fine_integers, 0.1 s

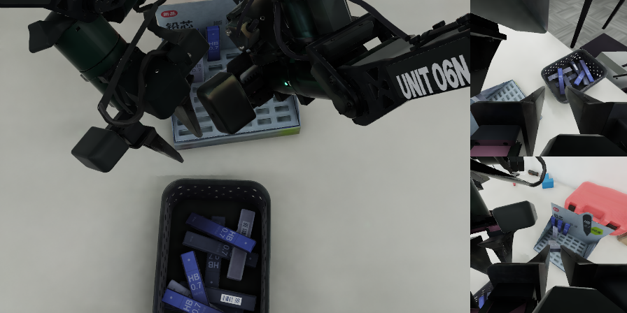R 388 -34 187, 50 50 -71, 67 -74 -6, 17. L 302 34 160, -38 -57 -73, -82 58 -3, 32. Camera -13 -13 838, 40 -2 -92, -2 -100 1
38780,-3396,18750,-24731,-9120,-9862,1747,30221,3406,15972,11093,-21811,4768,3162

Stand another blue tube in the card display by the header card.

40208,-4009,18439,-25242,-8202,-9077,0,27547,3862,14900,11614,-22161,4361,3256
